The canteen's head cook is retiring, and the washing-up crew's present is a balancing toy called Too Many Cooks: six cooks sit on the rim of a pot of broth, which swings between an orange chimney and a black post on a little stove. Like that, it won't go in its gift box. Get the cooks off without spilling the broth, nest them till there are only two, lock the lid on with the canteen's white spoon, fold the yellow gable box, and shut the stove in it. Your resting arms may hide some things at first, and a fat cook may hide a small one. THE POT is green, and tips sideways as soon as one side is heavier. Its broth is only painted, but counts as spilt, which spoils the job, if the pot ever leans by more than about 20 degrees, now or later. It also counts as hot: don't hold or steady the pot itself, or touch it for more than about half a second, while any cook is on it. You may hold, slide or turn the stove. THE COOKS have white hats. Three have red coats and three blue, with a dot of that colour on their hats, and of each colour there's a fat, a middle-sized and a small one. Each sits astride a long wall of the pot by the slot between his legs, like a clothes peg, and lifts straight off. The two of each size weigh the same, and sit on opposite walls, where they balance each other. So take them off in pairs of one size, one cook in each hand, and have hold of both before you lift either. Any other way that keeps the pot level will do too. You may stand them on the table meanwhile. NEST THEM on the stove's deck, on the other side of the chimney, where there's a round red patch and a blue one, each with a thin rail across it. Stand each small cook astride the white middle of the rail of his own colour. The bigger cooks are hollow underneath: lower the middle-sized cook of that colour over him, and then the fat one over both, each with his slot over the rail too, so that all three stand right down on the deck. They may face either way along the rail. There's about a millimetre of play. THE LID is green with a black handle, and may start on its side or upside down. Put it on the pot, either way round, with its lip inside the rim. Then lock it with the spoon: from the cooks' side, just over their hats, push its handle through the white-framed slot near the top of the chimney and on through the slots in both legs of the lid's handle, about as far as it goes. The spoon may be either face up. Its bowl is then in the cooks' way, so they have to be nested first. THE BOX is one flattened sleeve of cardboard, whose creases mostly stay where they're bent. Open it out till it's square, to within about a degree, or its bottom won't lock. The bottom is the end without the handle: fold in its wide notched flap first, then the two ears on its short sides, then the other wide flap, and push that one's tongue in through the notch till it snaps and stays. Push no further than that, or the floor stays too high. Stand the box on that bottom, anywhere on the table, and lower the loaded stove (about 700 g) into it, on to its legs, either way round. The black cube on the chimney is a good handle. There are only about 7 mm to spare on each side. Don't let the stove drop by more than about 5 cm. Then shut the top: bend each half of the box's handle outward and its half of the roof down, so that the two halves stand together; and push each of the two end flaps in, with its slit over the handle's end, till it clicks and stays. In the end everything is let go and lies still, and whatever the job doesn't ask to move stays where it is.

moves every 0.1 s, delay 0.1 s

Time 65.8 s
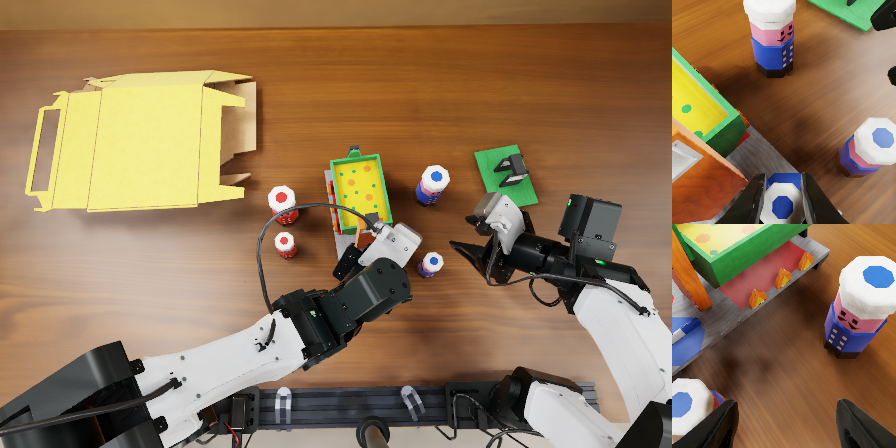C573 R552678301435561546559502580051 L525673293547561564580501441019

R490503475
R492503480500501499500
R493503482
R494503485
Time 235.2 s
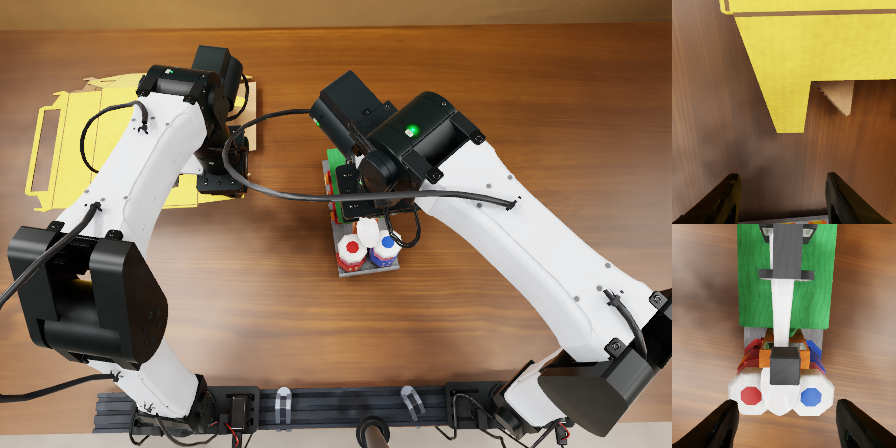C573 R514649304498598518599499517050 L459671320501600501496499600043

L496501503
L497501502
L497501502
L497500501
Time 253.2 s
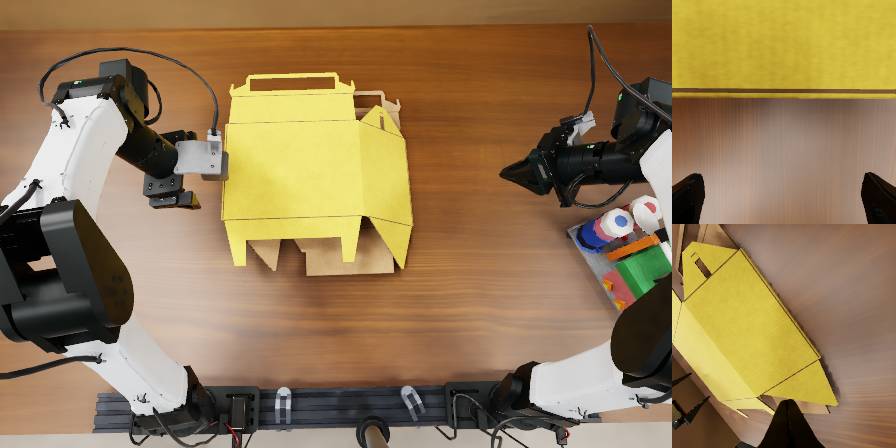C573 R565666324436574521556564447000 L443679322527596499505498400077

R465537500510471506500
R465537501510470506500
R473527499507478505500
R476522502509480505500
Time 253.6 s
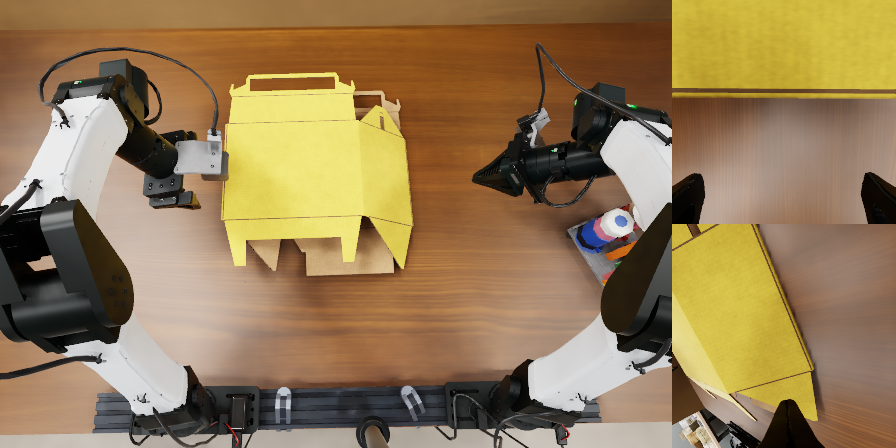C573 R558675324430571510564568465000 L443679322527596499505498400077

R477517504510481505500
R476519505509481505500
R480517501506485504500
R482515499505487504500
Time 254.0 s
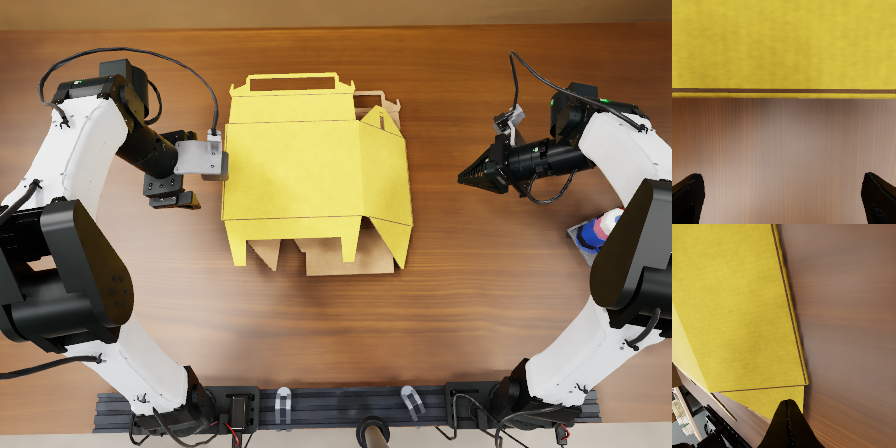C573 R553680326427569504567572483000 L443679322527596499505498400077

R484513499504488504500
R483514499504489504500
R483515498502489504500
R484515497502490504500
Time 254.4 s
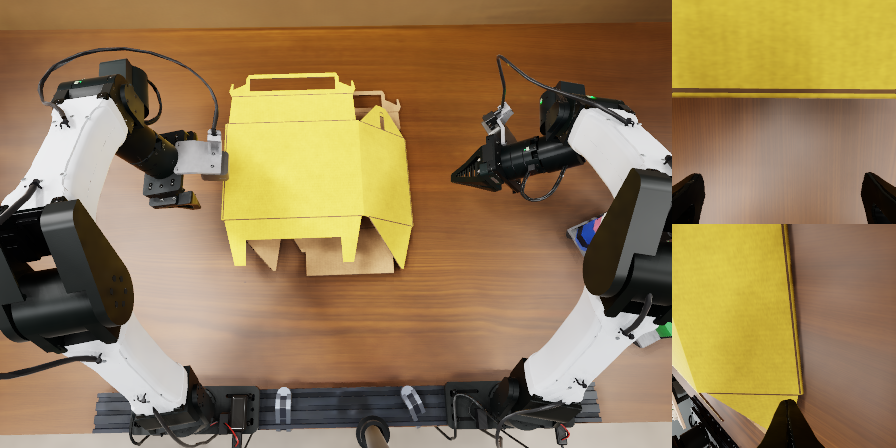C573 R551682328427568501568573492000 L443679322527596499505498400077

R484515497502490504500
R484515495501490505500
R486512496501492504500
R487510495500494504500
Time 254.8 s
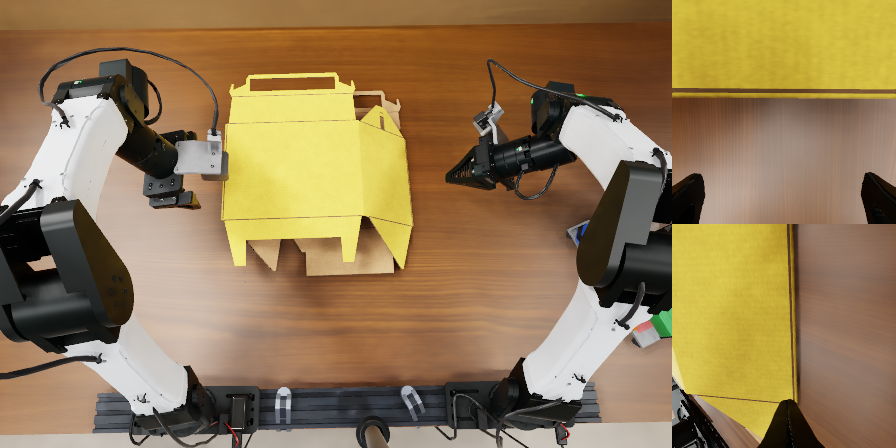C573 R550684329426568499568574499000 L443679322527596499505498400077

R488507494499495504500
R489507494499496504500
R489508495499496504500
R489508494498496504500
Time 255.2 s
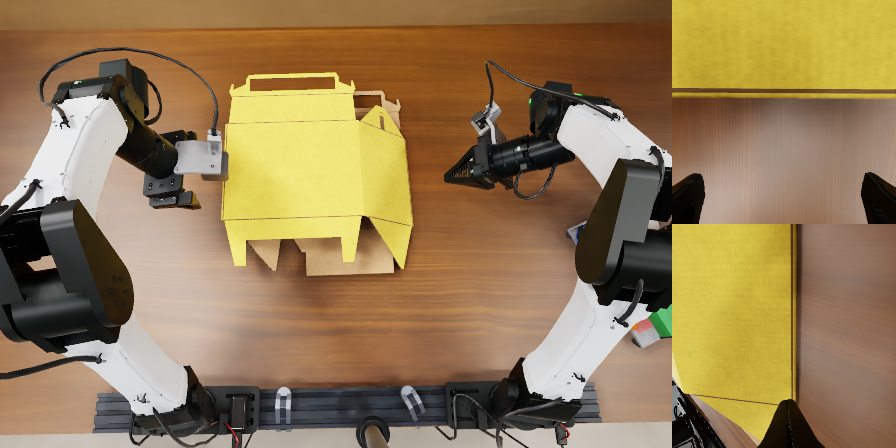C573 R549684329426567499567574500000 L443679322527596499505498400077

R491507494498497503500
R494504496499498502500
R497502497
R499502497
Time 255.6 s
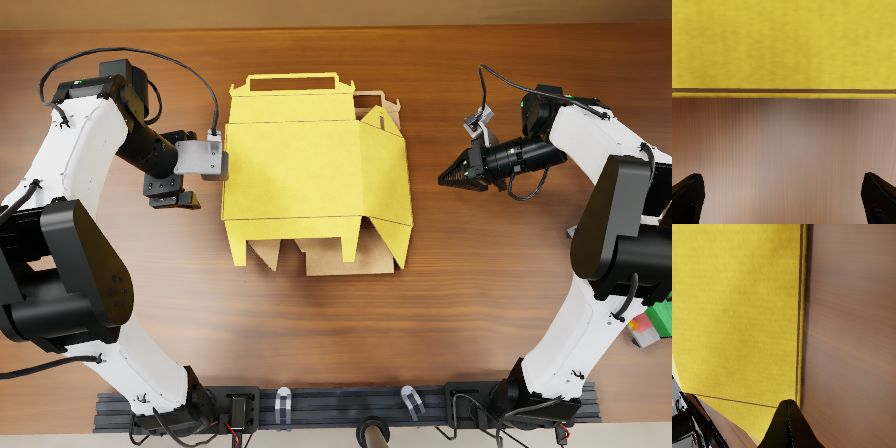C573 R547686328424565496565576502000 L443679322527596499505498400077

R500502497
R500503497
R500503497
R497508492496501500500 L503505496498500499500
R494513488494501500500 L507510492497500499500
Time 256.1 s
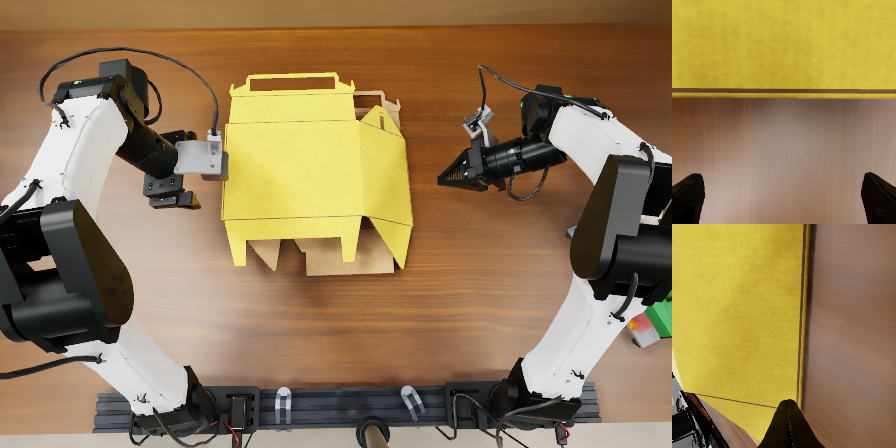C573 R547686328424565496565576502000 L443679322527596499505498400077

R488517490495501500500 L511511492
R484517496497501500500 L514513491
R482516500 L516513493
R481514502498502500500 L519514494
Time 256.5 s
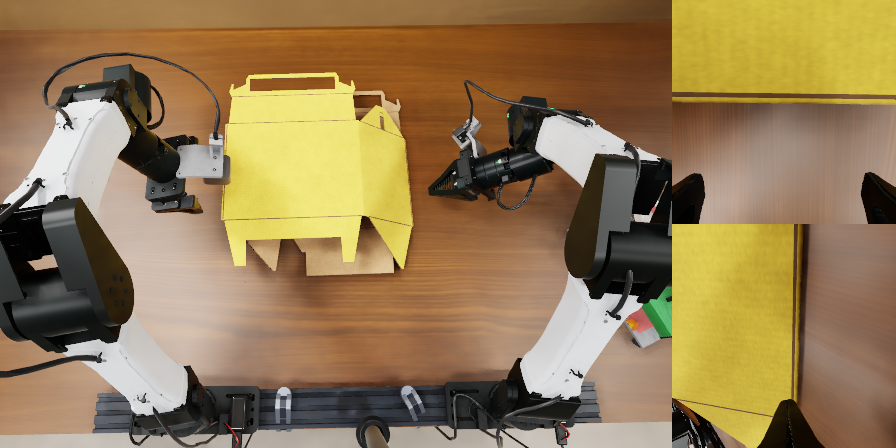C573 R542692325424565493565576502000 L444681320527596497506495400077

R484512505499502500500 L520515493
R487511504499502500500 L520516492
R493507503 L519510494499499500500
R497504500498502500500 L517503495
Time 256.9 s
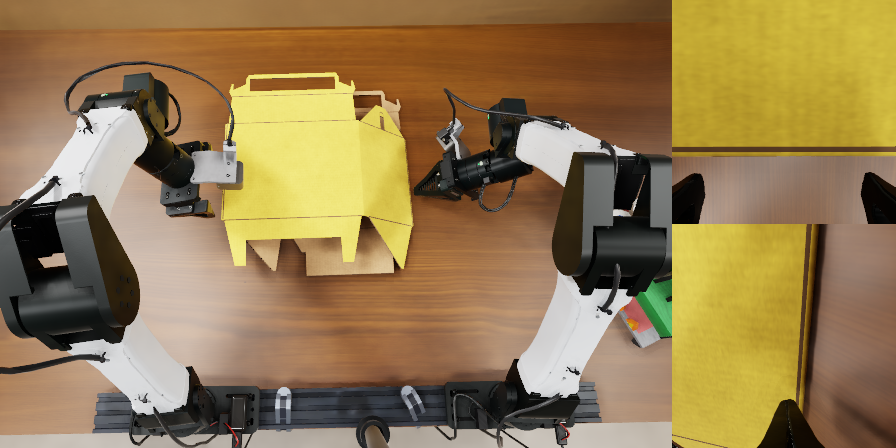C573 R537695327424565494565576504000 L448685320527596497505495400077

R500501500498502500500 L520491501502499500500
L524481505503500500500
L528474505504500500500
L530468507505499500500
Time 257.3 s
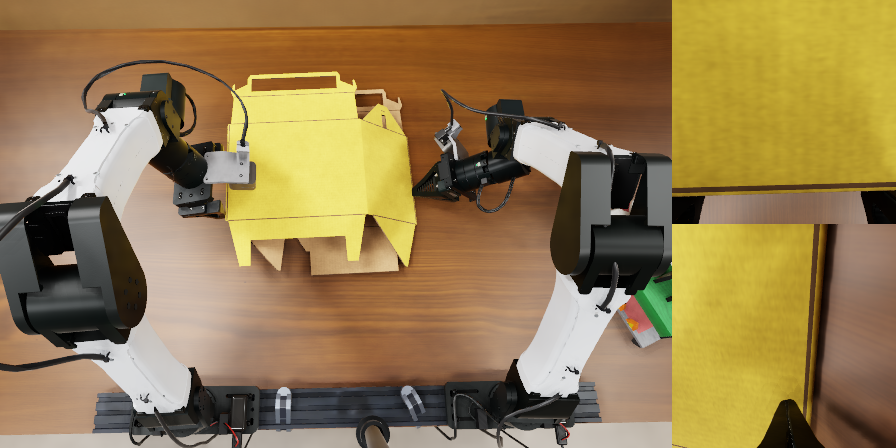C573 R537696327424565494565576503000 L454684321527596496505494400077

L532468504505499500500
L540468504505499497500
L547471504504499495500
R499502500 L549474503504499495500
